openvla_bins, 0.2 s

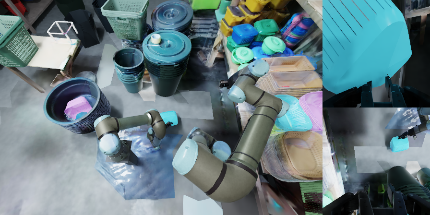R 417 -136 875, -1 10 99, -100 -7 0, 40. L 119 199 1607, 73 -16 66, 43 -64 -64, 29. Camera 1639, 2 -47 -88

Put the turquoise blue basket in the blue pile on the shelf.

117 141 171 114 127 128 118 130 138 126 128 128 128 86
